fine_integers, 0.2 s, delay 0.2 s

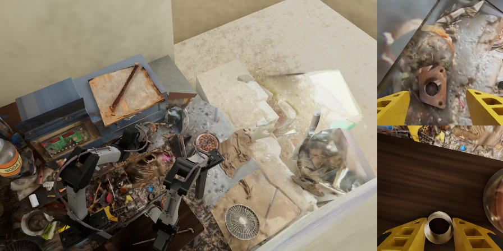R -127 4 -38, 39 14 -91, 35 -94 1, 27. L 278 -100 51, 46 -55 -70, -85 -50 -16, 63. Camera -398 6 1256, 44 -26 -86, -50 -86 0
-12745,434,-3798,-29592,-5340,-6487,2718,27822,-10021,5088,22874,-14067,10745,6266

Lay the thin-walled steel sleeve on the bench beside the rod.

-13047,623,-3806,-29465,-5400,-6482,0,27720,-9933,4885,22860,-14115,10701,6340
